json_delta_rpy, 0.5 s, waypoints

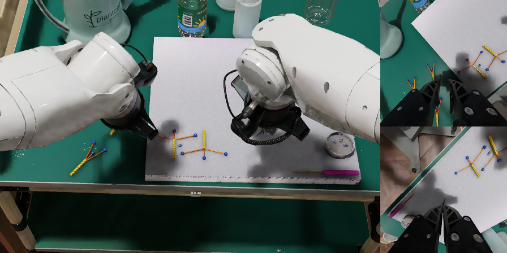R 566 -103 70, 20 -6 -98, 65 75 9, 3. L 580 135 64, 35 -8 -93, -62 -76 -17, 15. Camera 26 14 870, 56 1 -83, 4 -100 1

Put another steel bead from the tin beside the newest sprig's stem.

{"right": {"position": {"x": -0.1, "y": 66.7, "z": -7.5}, "rotation": {"roll": 2.1, "pitch": -1.0, "yaw": -12.6}, "grip": 0.00}, "left": {"position": {"x": 1.5, "y": 48.7, "z": -9.8}, "rotation": {"roll": -4.9, "pitch": -1.8, "yaw": 9.7}, "grip": 0.19}}
